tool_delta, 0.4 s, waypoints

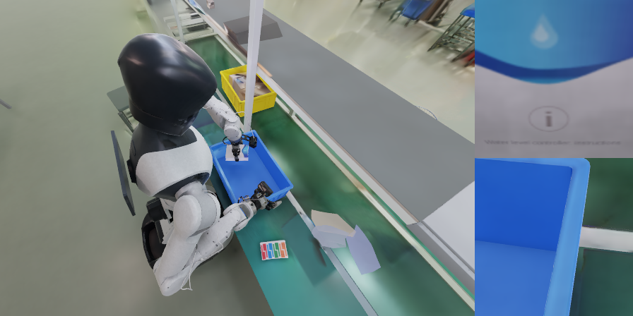R 188 835 304, 80 22 56, 58 1 -82, 120. L 5 885 584, 13 99 -1, -7 0 -100, 111. Camera 1054, 0 85 52, 100 0 0

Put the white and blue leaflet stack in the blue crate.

L478509553499491509459
